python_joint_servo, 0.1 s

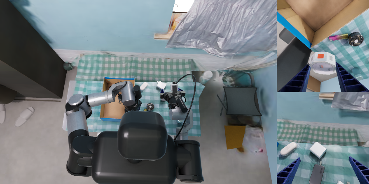R joints 2 -9 1 -120 -14 57 -94, 437 -221 165, 80 13 -59, 15 -99 -1, 103. L joints -60 34 -57 -106 72 93 -40, 254 13 179, -16 -11 -98, 77 -63 -5, 54. Camera 27 -12 1341, 30 1 -95, 3 -100 0
right.servo_j([0.036, -0.162, 0.018, -2.096, -0.244, 0.987, -1.648])
right.gripper.move(0.103)
left.servo_j([-1.052, 0.589, -0.995, -1.851, 1.265, 1.617, -0.696])
left.gripper.move(0.054)

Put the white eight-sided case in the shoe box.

left.servo_j([-1.108, 0.646, -1.014, -1.806, 1.354, 1.640, -0.493])
left.gripper.move(0.013)
